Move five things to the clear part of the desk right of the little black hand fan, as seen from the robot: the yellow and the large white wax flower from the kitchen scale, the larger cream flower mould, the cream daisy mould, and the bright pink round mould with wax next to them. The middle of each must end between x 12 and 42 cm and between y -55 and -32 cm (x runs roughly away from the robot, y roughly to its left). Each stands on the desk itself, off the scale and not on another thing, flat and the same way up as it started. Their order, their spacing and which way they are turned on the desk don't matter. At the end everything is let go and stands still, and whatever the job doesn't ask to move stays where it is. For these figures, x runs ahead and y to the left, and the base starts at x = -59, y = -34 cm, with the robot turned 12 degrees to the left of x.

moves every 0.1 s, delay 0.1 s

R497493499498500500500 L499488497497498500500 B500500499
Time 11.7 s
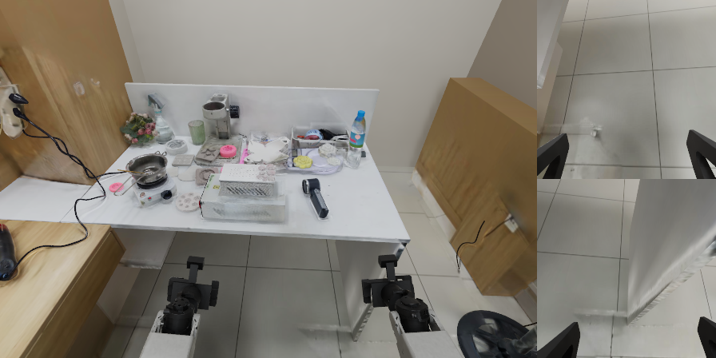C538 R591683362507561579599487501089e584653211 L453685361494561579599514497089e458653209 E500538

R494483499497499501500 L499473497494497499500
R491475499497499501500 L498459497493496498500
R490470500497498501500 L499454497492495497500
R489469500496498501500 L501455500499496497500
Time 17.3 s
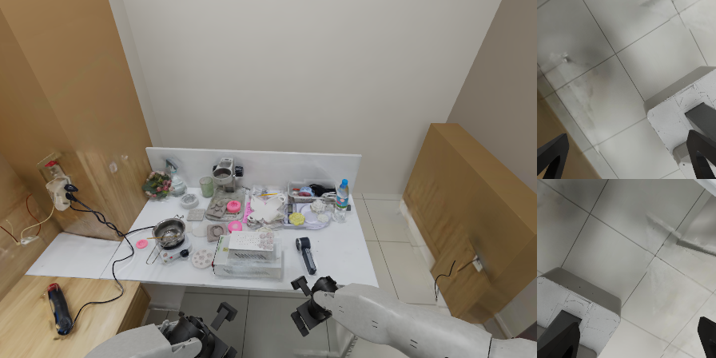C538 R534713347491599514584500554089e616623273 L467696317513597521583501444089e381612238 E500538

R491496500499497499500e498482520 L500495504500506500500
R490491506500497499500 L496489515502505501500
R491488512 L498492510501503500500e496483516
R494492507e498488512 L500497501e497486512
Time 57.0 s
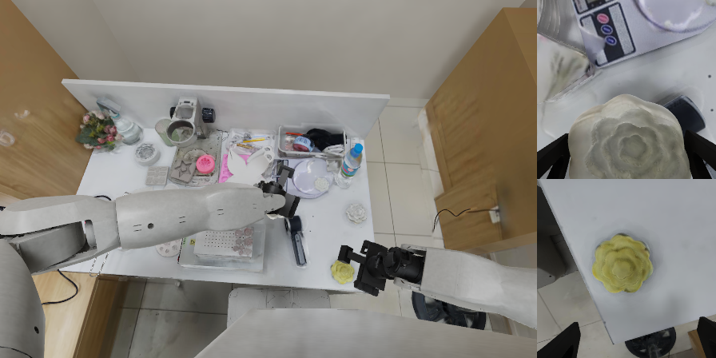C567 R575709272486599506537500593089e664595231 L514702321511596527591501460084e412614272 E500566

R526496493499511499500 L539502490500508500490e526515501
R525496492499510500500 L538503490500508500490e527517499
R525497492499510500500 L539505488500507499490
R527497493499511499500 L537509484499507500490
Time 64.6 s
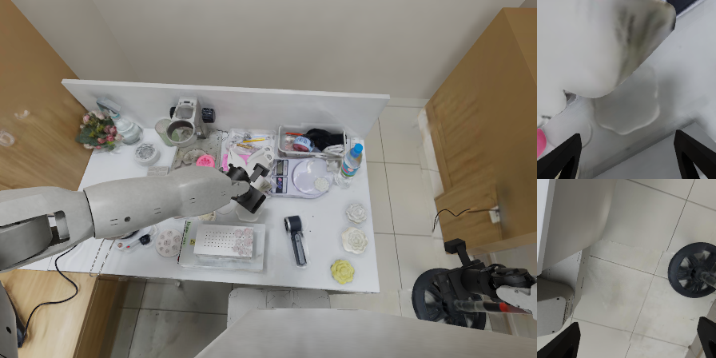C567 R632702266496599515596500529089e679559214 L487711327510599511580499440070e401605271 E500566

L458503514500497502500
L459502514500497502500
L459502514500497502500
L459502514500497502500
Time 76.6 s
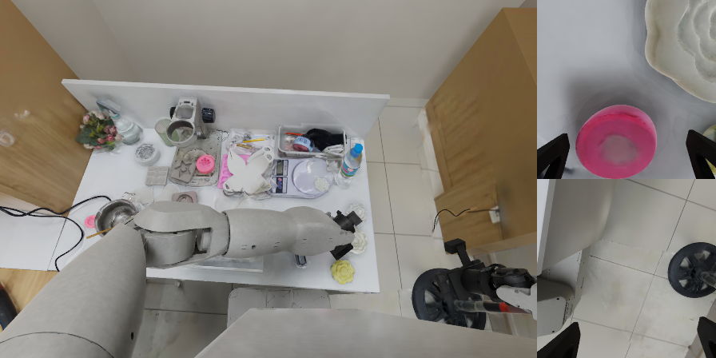C567 R632702266496599515596500529089e679559214 L556726297508599506558500418089e454628276 E500566

L486467507500499501500
L482468510500498501500
L473477513499497501483
L465485515499496502483e471478517
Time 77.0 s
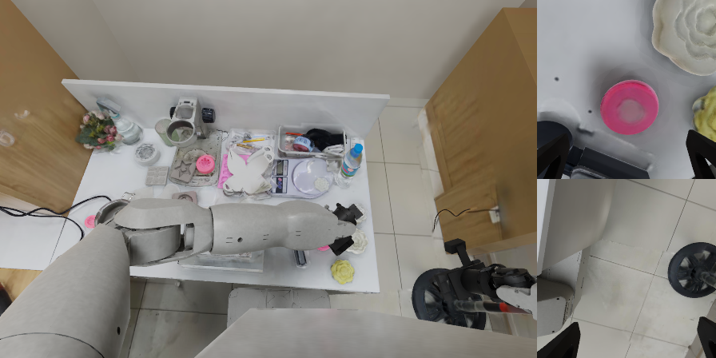C567 R632702266496599515596500529089e679559214 L552714299508600506559500420085e447626277 E500566

L460493518499495502491e471476518
L460494524501495502500
L462495526501494502500
L462498518499495502500
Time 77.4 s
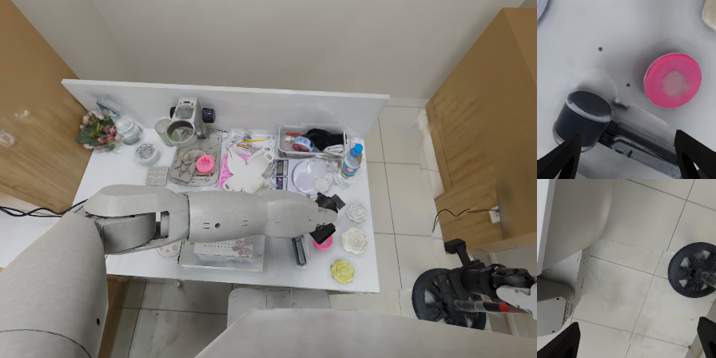C567 R632702266496599515596500529089e679559214 L539711305505600505564501423071e436620281 E500566

L462499515499495502500e475482506
L461499516499495502500e475481506
L462497519499495502500
L463495523500494501500
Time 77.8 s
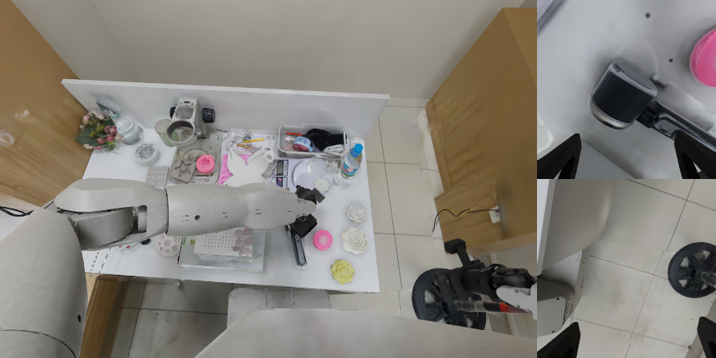C567 R632702266496599515596500529089e679559214 L525712309503600502569500428071e427615282 E500566

L462497518499495501500
L461499515499495502500
L460500513499495502500
L460500512499495501500
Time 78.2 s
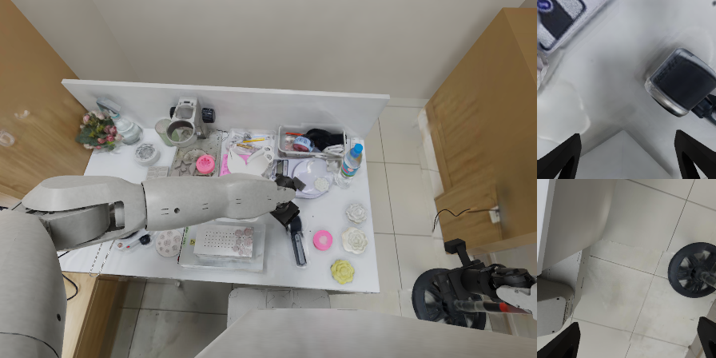C567 R632702266496599515596500529089e679559214 L512712316501600502574500433071e419611281 E500566

L459500512499494502500
L458500512499494502500
L460500509499495501500
L459501508499495502500
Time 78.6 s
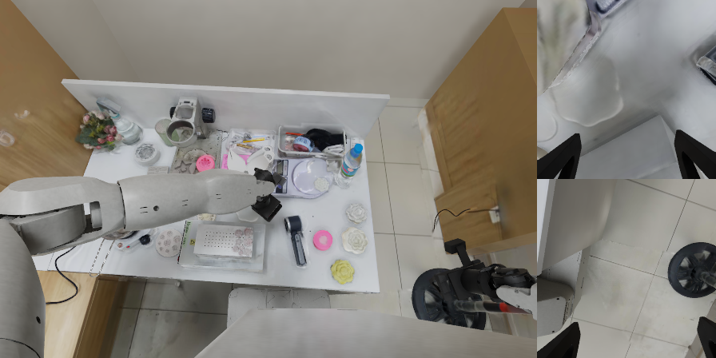C567 R632702266496599515596500529089e679559214 L498713319500600499579500438071e411608278 E500566

L457502507499495502500
L459502505499495501500
L458502505499495502500
L458502505499494502500
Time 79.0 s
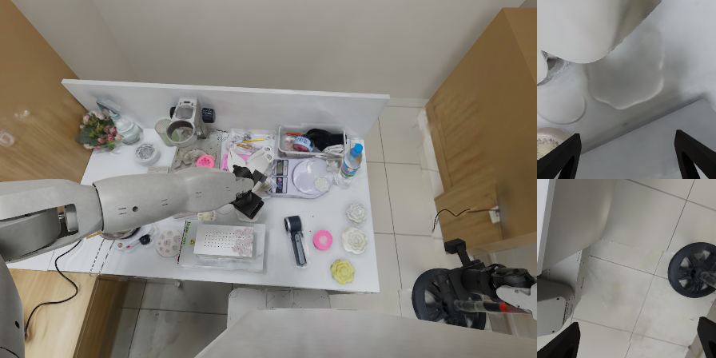C567 R632702266496599515596500529089e679559214 L483714320499600497583499444071e404604275 E500566

L459502505499494502500
L459502505499495501500
L458502505499495501500
L458502505499495502500e485493487
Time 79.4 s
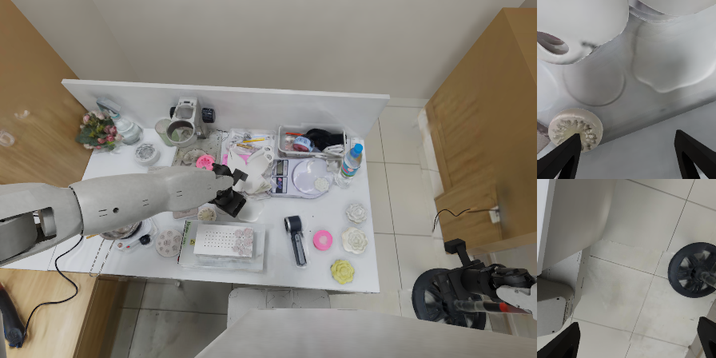C567 R632702266496599515596500529089e679559214 L469716321498600495586499449071e398601271 E500566

L472501504499496501500e490497490
L478502502499497501500
L479506497498498501500
L479506497498498501500
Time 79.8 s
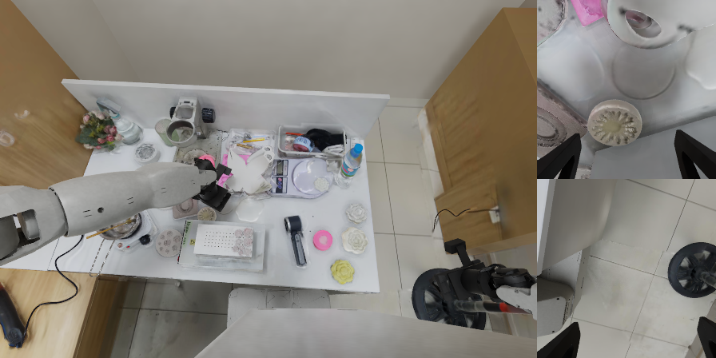C567 R632702266496599515596500529089e679559214 L458716325497600495589500454071e394599269 E500566

L483504499
L488505500
L495508500
L498509499
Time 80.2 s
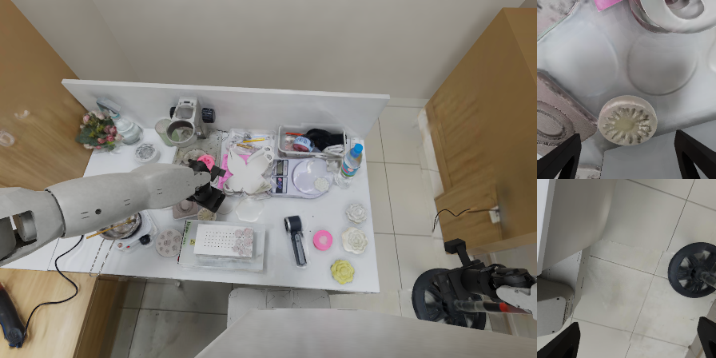C567 R632702266496599515596500529089e679559214 L453719325496600494590501456071e393599268 E500566

L499508499
L501507499
L501506499
L500507499
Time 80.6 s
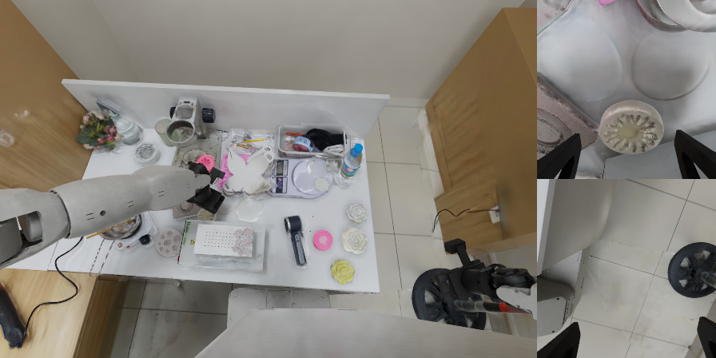C567 R632702266496599515596500529089e679559214 L453722324496600494590501456071e394600268 E500566

L500505499
hold
hold
hold
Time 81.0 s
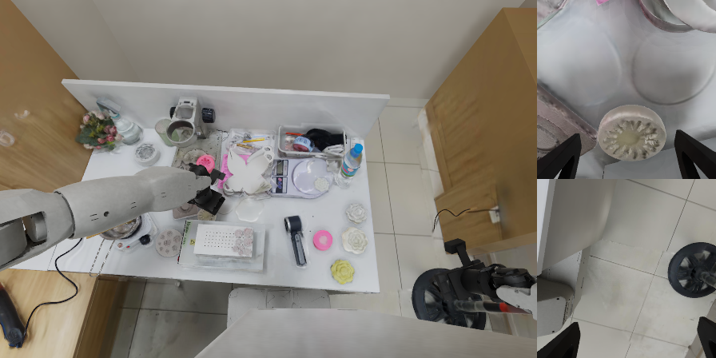C567 R632702266496599515596500529089e679559214 L452724324496600493590501456071e395602268 E500566

hold
L501501497499499500500
L502503493498498501500
L502508493
L502512495
L501512499
L501510500
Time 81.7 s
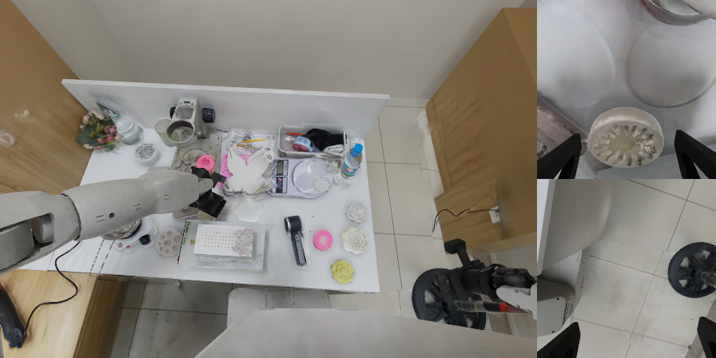C567 R632702266496599515596500529089e679559214 L453728322495600492590501457071e397603268 E500566

L501508499
L500506499e503506495
L500503499500500500460e502505495
L500502496499500500460
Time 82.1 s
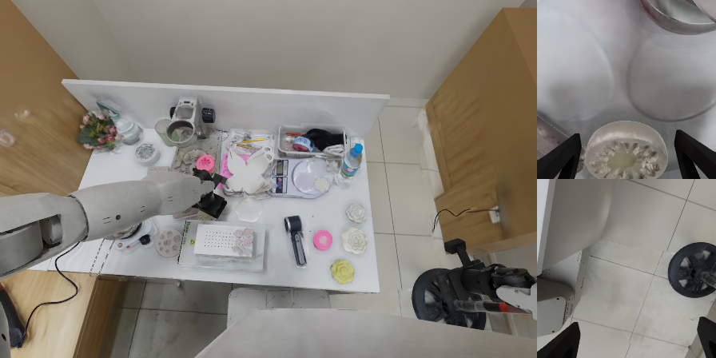C567 R632702266496599515596500529089e679559214 L453731323495600493590501457064e399605268 E500566

L500501496499500500460
L500500497499500500460
L500500497499500500460
L500500497499500500460
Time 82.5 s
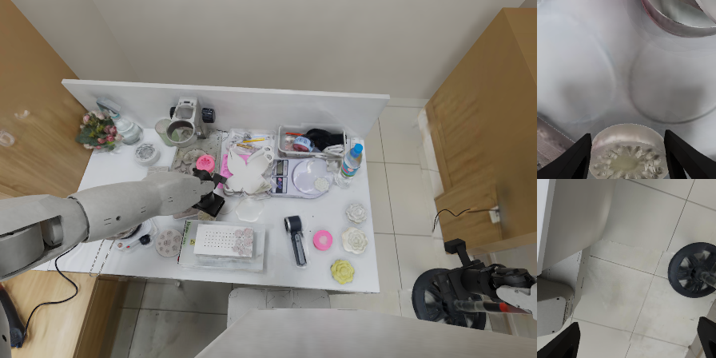C567 R632702266496599515596500529089e679559214 L453731323495600493590501457055e399606267 E500566

L501497500
L501494503
L501485505
L501477508
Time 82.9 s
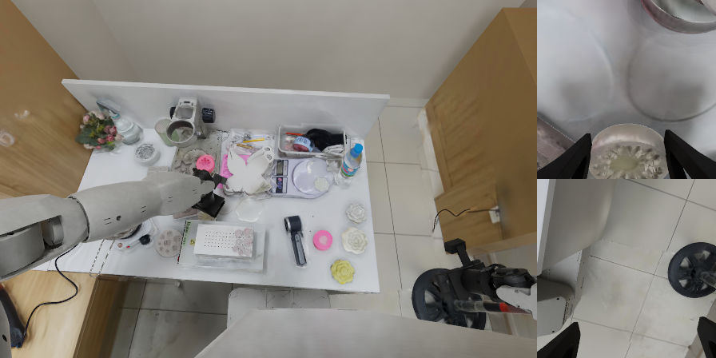C567 R632702266496599515596500529089e679559214 L453731323495600492590501457055e399606267 E500566

L502466504
L499458504
L496456503
L495457503501500500460
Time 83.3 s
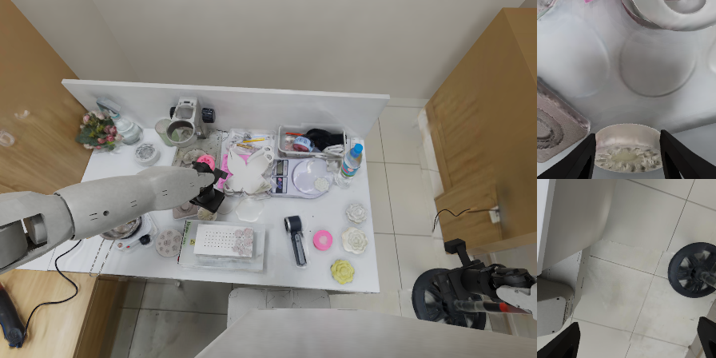C567 R632702266496599515596500529089e679559214 L455719323496599491590500457047e395602267 E500566

L495473503501500500460
L495489503501500500466e495490502
L495497504501499501487e499494504
L497497504
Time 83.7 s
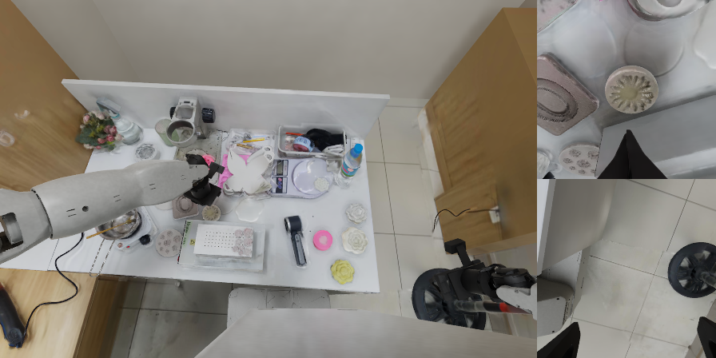C567 R632702266496599515596500529089e679559214 L454711323496599490590500457000e390597266 E500566

L499495507
L499496506
L498497504
L499498502
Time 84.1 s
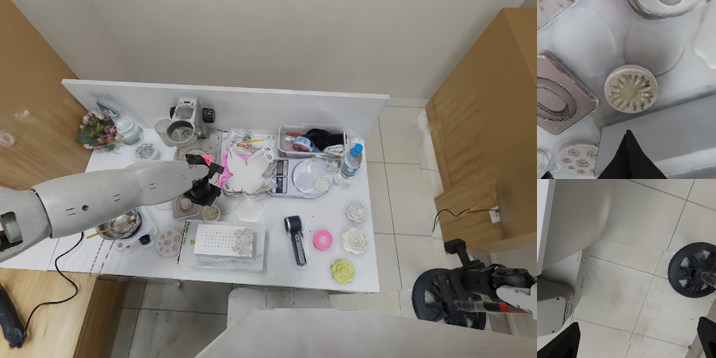C567 R632702266496599515596500529089e679559214 L454711323496599491591499458000e390597266 E500566

L499498501
hold
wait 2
L501503498501497500540
L502507496502493499540
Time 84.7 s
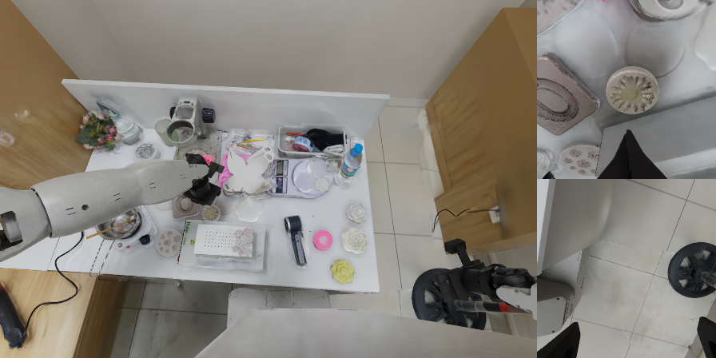C567 R632702266496599515596500529089e679559214 L454710324496600492591500458004e390597266 E500566

L503513492503488498540
L502518488504485499540
L502522484503486499533
L501521486502489499519
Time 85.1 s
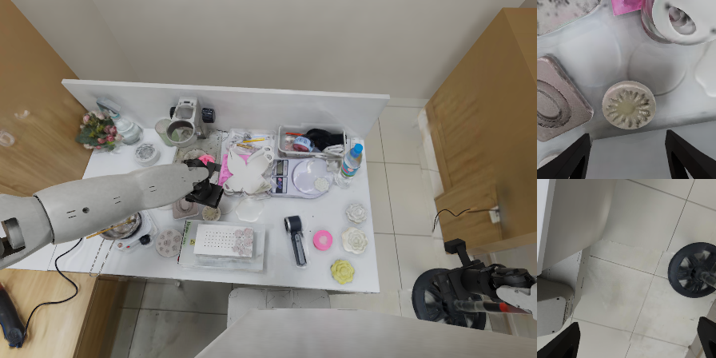C567 R632702266496599515596500529089e679559214 L455714324499600499597501474064e390599264 E500566

L501517491501492499505
L501513495500496500500
L503511497
L503508499
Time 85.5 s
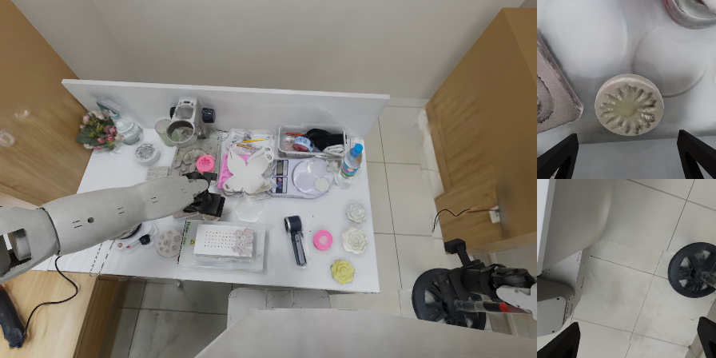C567 R632702266496599515596500529089e679559214 L454721320499600499599501484075e391602261 E500566

L502508499
L501507499
L502508498
L503508497
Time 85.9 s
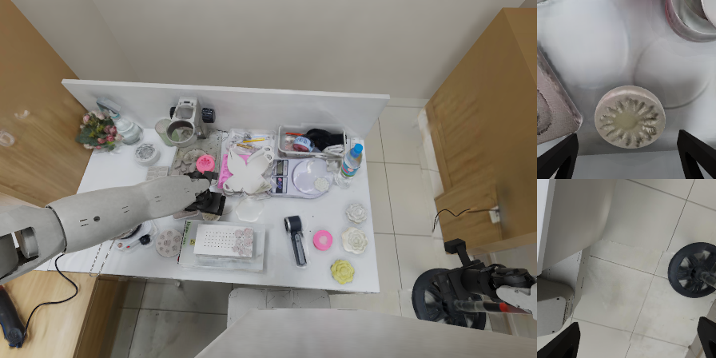C567 R632702266496599515596500529089e679559214 L454724322498600500599502484075e393604262 E500566

L502505496
L502502496
L502501497
L501501498
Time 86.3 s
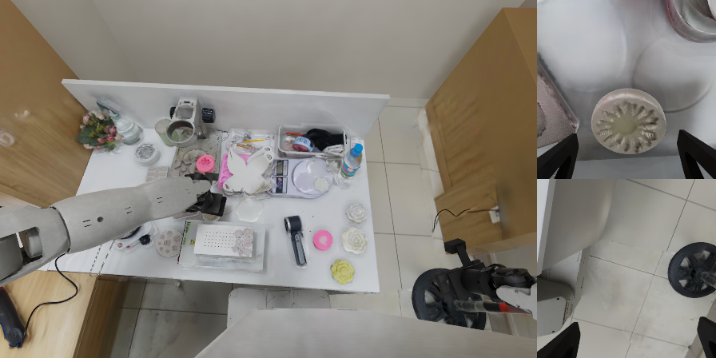C567 R632702266496599515596500529089e679559214 L454725322498600500599502484075e393604262 E500566

L502501498
L501500498
L501500498
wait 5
L500502500501500499500
L499505500
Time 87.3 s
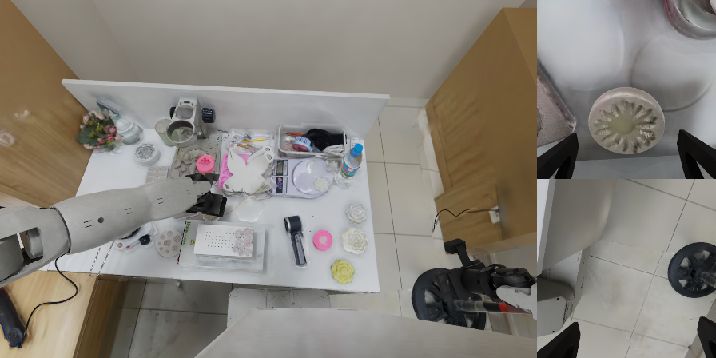C567 R632702266496599515596500529089e679559214 L455726321499600500599501484075e394605262 E500566

L498508499
L499510499
L501509500
L501508500
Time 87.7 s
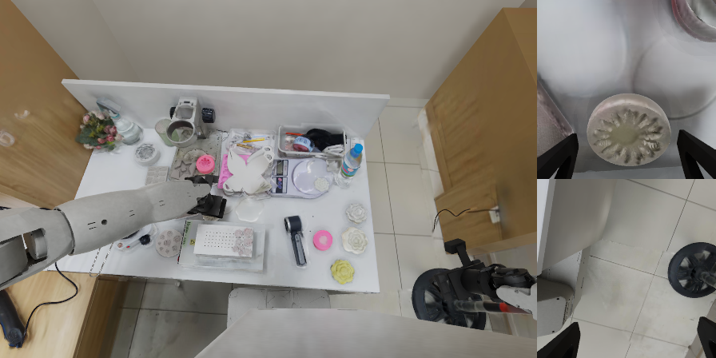C567 R632702266496599515596500529089e679559214 L454729321500600501599500484075e395606262 E500566

L500506500
L500504500e503505496
L500502500500499500460e502504496
L500501497499499500460
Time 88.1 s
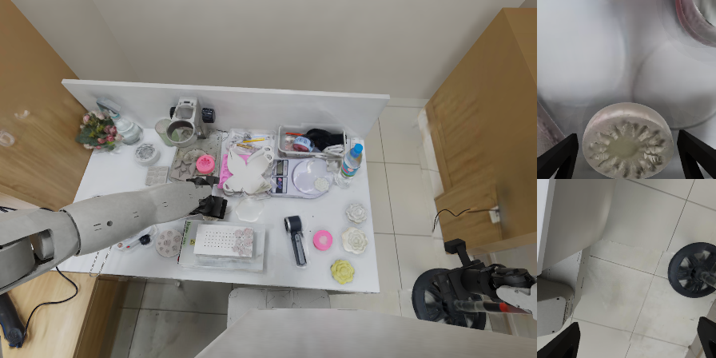C567 R632702266496599515596500529089e679559214 L455731322500600501599501484070e396608261 E500566

L499500497499500500460
L500500498499500500460
L499500498499500500460
L498496499
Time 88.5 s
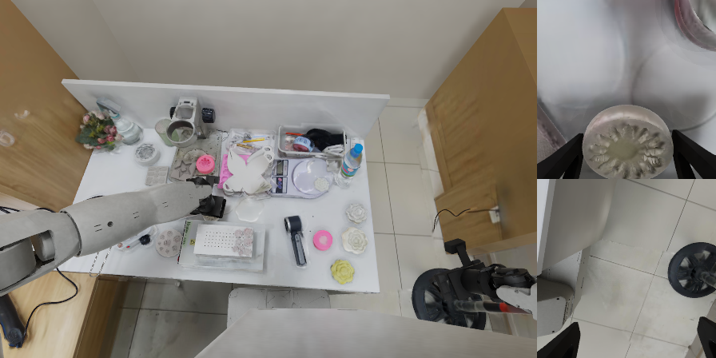C567 R632702266496599515596500529089e679559214 L455731322500600502599500485065e396608261 E500566

L496493500
L495485501
L495477503
L494467503
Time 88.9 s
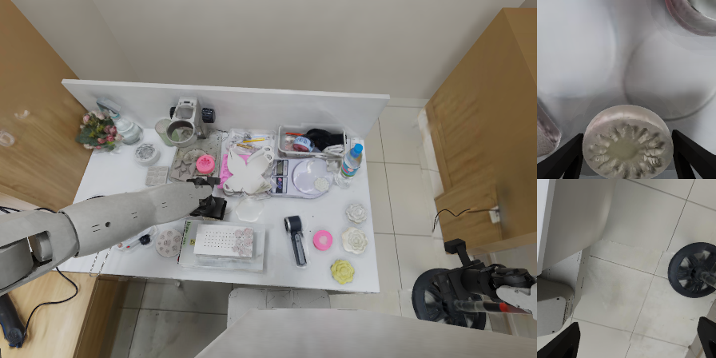C567 R632702266496599515596500529089e679559214 L456730319501600499599499484065e395607260 E500566

L494458507
L496455507
L496457505
L496474504
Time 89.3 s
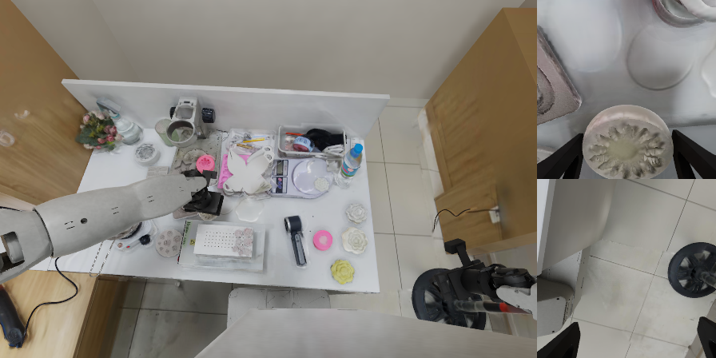C567 R632702266496599515596500529089e679559214 L455716320500600499599499484065e389601259 E500566

L496489504
L496497503
L498497502
L499497502
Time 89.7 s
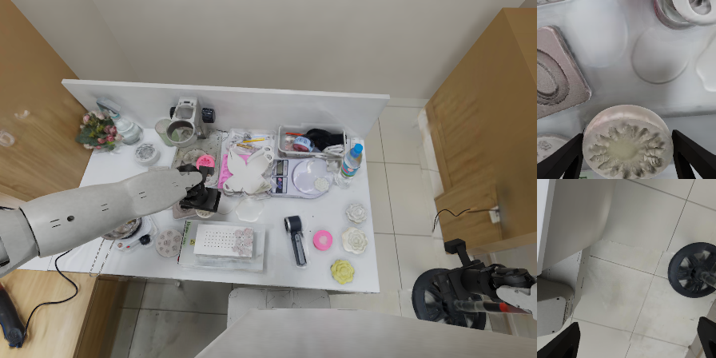C567 R632702266496599515596500529089e679559214 L454711320500600500599499485065e387598258 E500566

L500497501
L500498501
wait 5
L509497500500501500490
L518496500500503500490
L530494500500504500490
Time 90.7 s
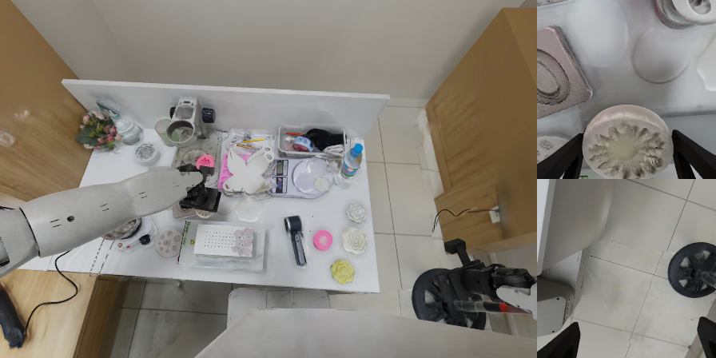C567 R632702266496599515596500529089e679559214 L454711321499600500599501484065e387599259 E500566

L540493499500505499490
L543493498500505498490e515502519
L540493498500505499490e515501520
L537490503501505500490
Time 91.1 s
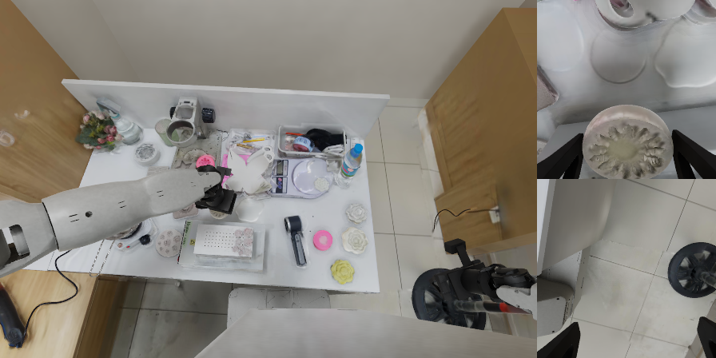C567 R632702266496599515596500529089e679559214 L467710318499600499597500478065e392601264 E500566

L539489506502504499490
L540491502501505498490
L540493498500505499490
L539493498500505499490e520502520
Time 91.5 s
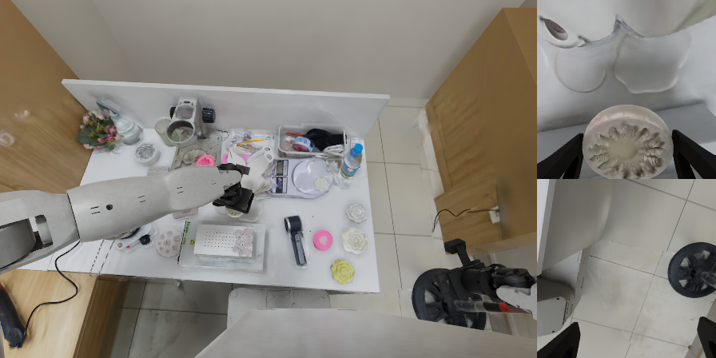C567 R632702266496599515596500529089e679559214 L481707320499600500596501472065e398603270 E500566

L540493498500505499490e521501521
L539491502500505499490
L540490504501504499490
L539492501500504499490
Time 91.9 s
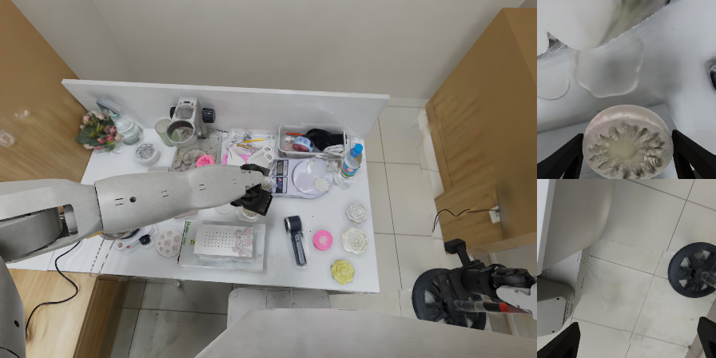C567 R632702266496599515596500529089e679559214 L495705319499600500594501465065e406605276 E500566

L538495499500505499490
L538498499500505499490
L539499499500505500490e529502519
L539502498500505500490e531502519
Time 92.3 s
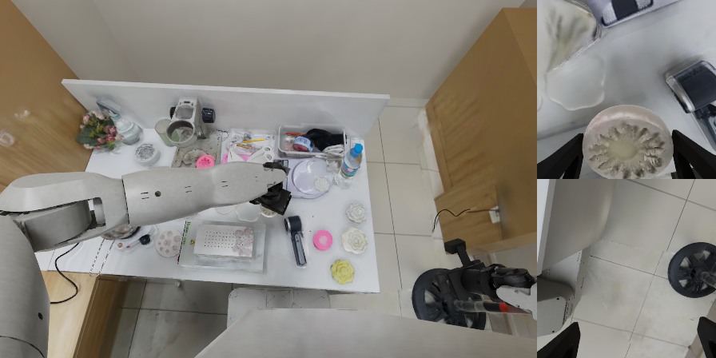C567 R632702266496599515596500529089e679559214 L508704319500600500591500459065e416608281 E500566

L540502501500505499490
L539504503501504499490
L537507501501505500490
L536511498500505500490
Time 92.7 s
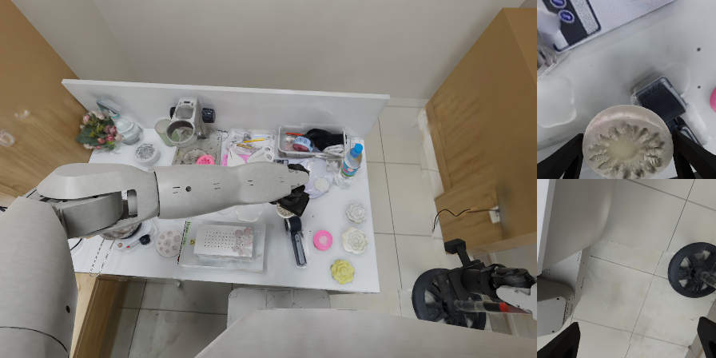C567 R632702266496599515596500529089e679559214 L522706319499600501589501454065e427610287 E500566

L537513497499505499490
L536514498499504499490
L535515497499504499490
L535516495499505500490
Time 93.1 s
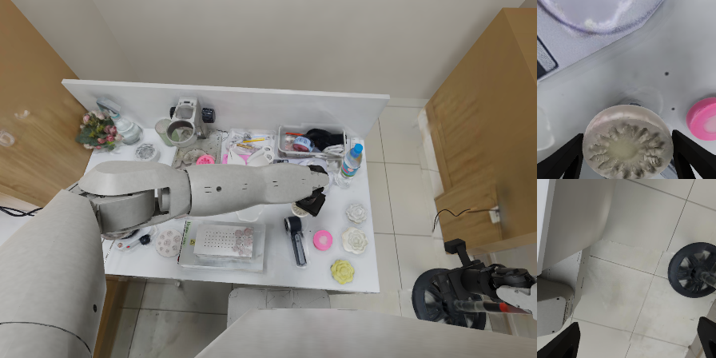C567 R632702266496599515596500529089e679559214 L535711321500600501586501449065e440613289 E500566

L535516495500505500490
L537514497500504499490
L536514497499504499490
L533516496499504500490
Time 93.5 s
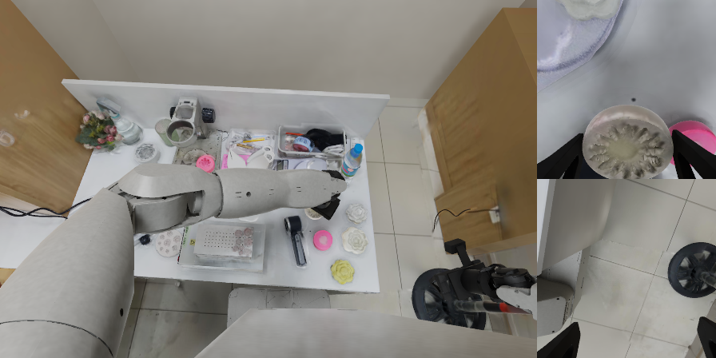C567 R632702266496599515596500529089e679559214 L547717321500600501582501443065e454617289 E500566

L529516496500504500490
L522512495
L513512496e516510488
L507514497e512511486
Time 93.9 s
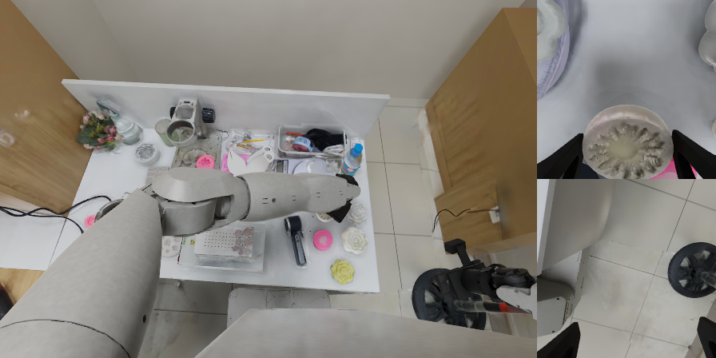C567 R632702266496599515596500529089e679559214 L557723320500600501580501440065e465619288 E500566

L503516495
L501515493
L503509497
L506505497
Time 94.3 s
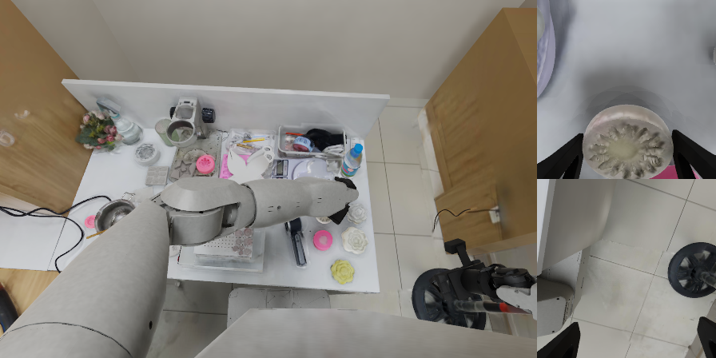C567 R632702266496599515596500529089e679559214 L556729320499600501580501440065e468622285 E500566

L505505497e505507491
L503507498e505508489
L501510495
L501509492
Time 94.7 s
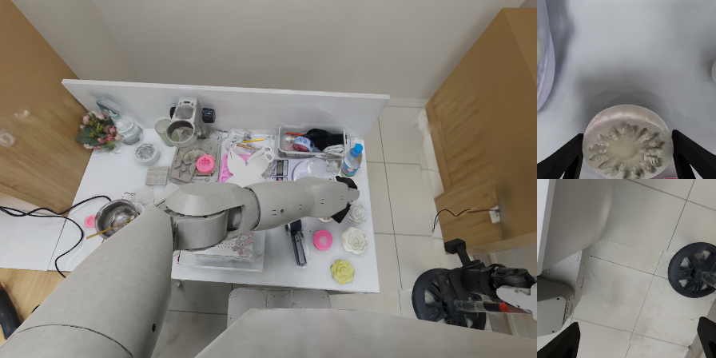C567 R632702266496599515596500529089e679559214 L557731322500600502580502440065e471623283 E500566

L502503495499501500525
L502501496499500499525
L503502495499500499522
L502500497500500499505
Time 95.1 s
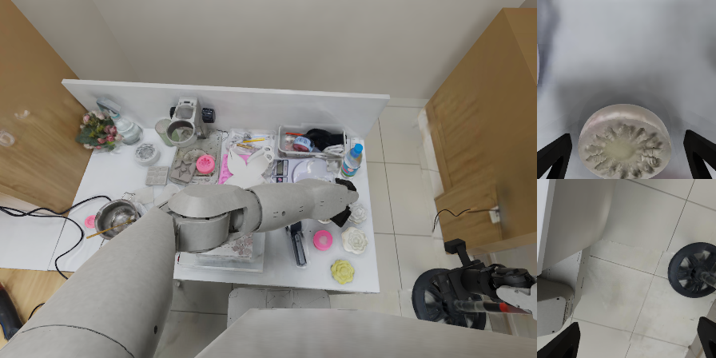C567 R632702266496599515596500529089e679559214 L557732320499600501579501439087e471624282 E500566

L502500498
L501500498
hold
hold
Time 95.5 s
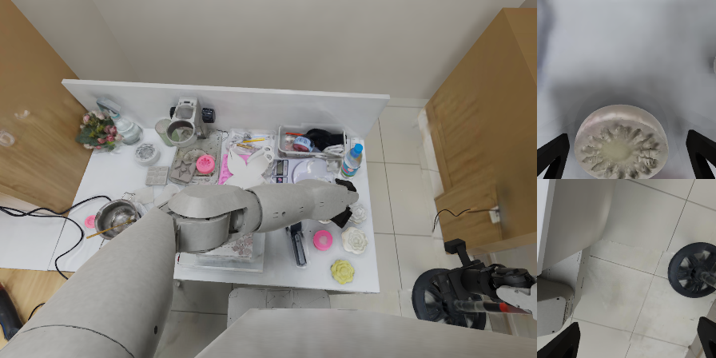C567 R632702266496599515596500529089e679559214 L558732320500600501579500439089e471624282 E500566

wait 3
L497491502
L495483505
L496469502501500499500
L494461500502500499500
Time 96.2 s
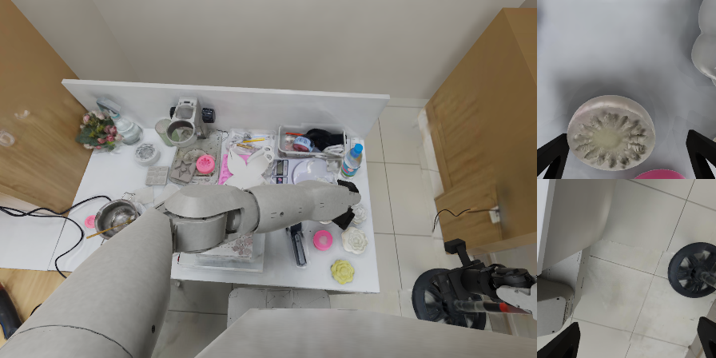C567 R632702266496599515596500529089e679559214 L559728318501600500579499439089e468624282 E500566

L497454489507502494500
L500452479512504491500
L499452469514505489500
L498454465514505488500
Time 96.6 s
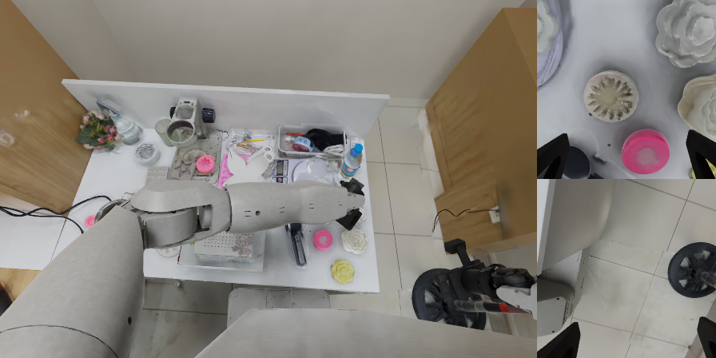C567 R632702266496599515596500529089e679559214 L560710314510599513577500436089e454622283 E500566

L497458467512505489500
L498460471511504490500
L498476485506502494500e481506484
L497492496e492507487
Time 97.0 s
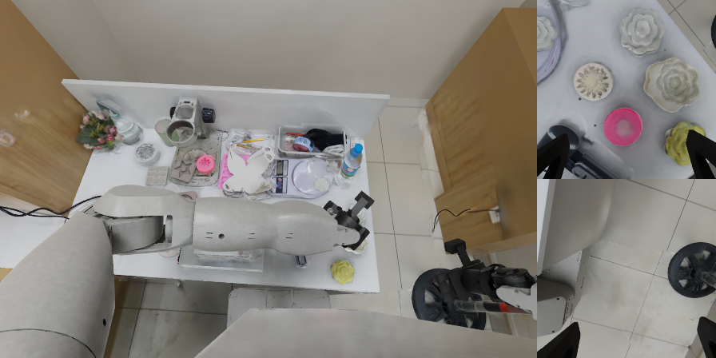C567 R632702266496599515596500529089e679559214 L560693302526592528573500431089e440622280 E500566

L496503499
L496504497
L498500501
L498498503
